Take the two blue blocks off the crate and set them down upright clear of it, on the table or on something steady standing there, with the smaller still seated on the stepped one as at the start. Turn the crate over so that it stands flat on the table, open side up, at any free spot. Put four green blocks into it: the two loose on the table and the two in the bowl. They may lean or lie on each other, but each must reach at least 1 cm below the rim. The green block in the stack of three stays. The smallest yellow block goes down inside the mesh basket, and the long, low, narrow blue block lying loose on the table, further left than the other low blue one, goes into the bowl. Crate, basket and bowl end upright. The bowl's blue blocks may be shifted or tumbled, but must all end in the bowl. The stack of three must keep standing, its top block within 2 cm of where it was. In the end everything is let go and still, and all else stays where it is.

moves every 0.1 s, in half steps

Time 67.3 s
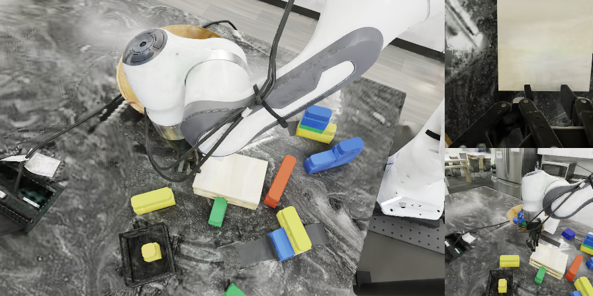C563 R491659317515599495475499403037e592547327

R502496498500506492500
R504496499500504492500
R506496499500504492500
R503498497501504494500
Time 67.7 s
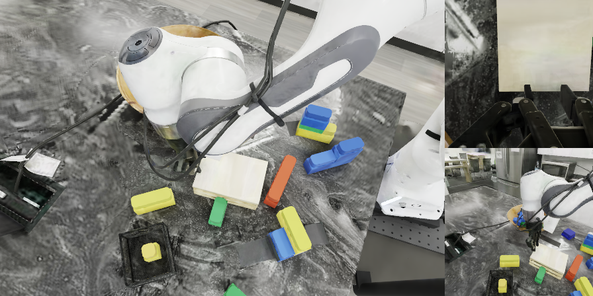C563 R492659318517598494473499404037e591548328

hold
hold
hold
hold
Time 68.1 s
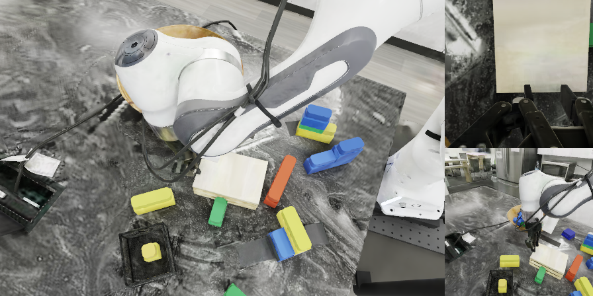C563 R491659317519598494472500404037e591548328

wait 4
R504504501
R506510501
R510516500500498500500
R513522499
R515528499
R515530499
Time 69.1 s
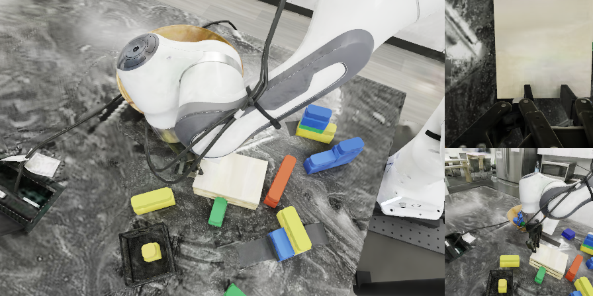C563 R493661317521598494472500404037e590548328

R510530500
R506528499
R508530500
R508530500
R510532500
R510534500
R506534501
R502536502
R497536503
R492538506
R488540508
R484542509
R479542510
R477544511
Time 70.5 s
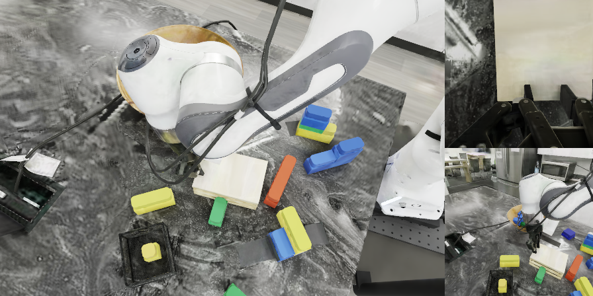C563 R493661317521598494472500404037e590549328

R473546512
R473548512
R473550512
R473552512
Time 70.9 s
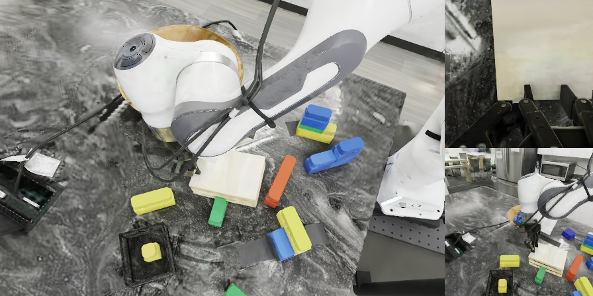C563 R491661318520598494472500404037e589549328

R473552512
R473552510
R475554511
R475556511
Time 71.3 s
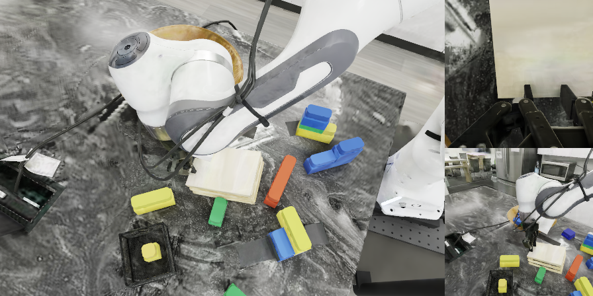C563 R488661318519598494472500404037e587550329

R475558511
R477560509
R480558508
R482562508
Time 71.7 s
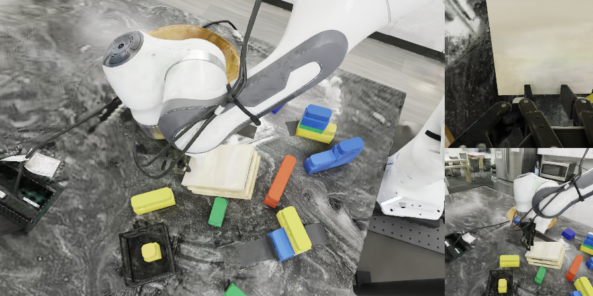C563 R485662319518598494472499404037e585552330

R487564505
R489562504
R493558503500496492500
R500558502499496487500
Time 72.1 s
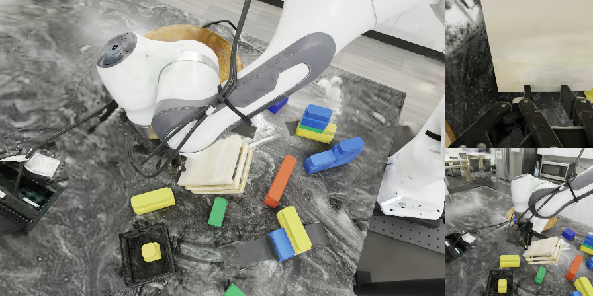C563 R481664320518598494472499404037e582554331

R504552499496498483500
R511552498495498478500
R513548497495498476500
R513546497495496476500
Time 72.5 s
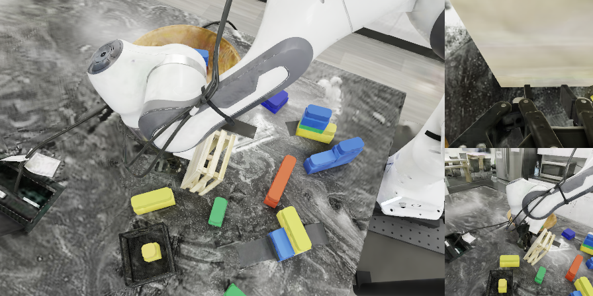C563 R482668321526596492472500404037e576558332

R505536497494496480500
R498522500496498483500
R496510501496498489500
R493506503
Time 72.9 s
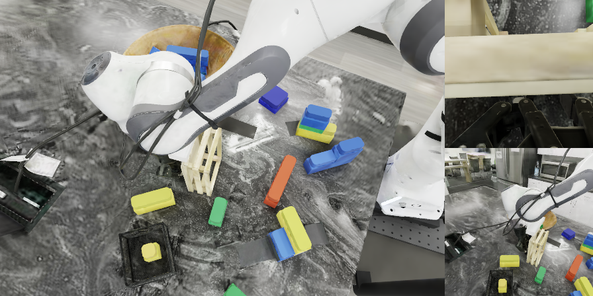C563 R484672320535593490472500404037e571563333

R496506501
R498506502
R500500500500500500500
R500500500
